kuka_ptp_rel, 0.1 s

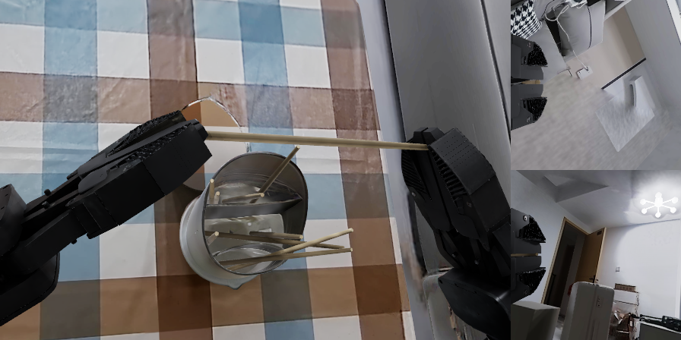R joints 8 -30 39 -98 -100 -14 38, 416 -58 350, 81 51 29, 33 1 -94, 3. L joints -8 45 -36 -81 95 12 -60, 418 134 351, 48 -83 29, -52 0 86, 5. Camera 297 206 709, 25 -31 -92, -8 -95 30

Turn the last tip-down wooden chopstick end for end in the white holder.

R: PTP_REL {A1 -0.05, A2 0.05, A3 0.01, A4 0.20, A5 -0.01, A6 0.02, A7 0.15}
R: GRIP(0.0)
L: GRIP(0.0)
